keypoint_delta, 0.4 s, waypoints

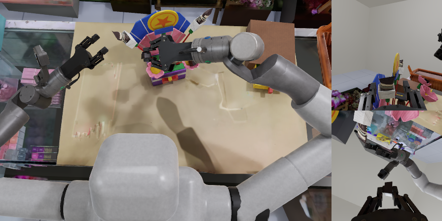R -51 659 363, -86 47 19, 5 46 -88, 19. L -202 748 447, 78 -29 55, 52 -16 -84, 52. Camera 1040, -1 95 31, 100 1 0

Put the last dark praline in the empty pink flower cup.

R504498473535563475548553500 L500500500502500497497501504
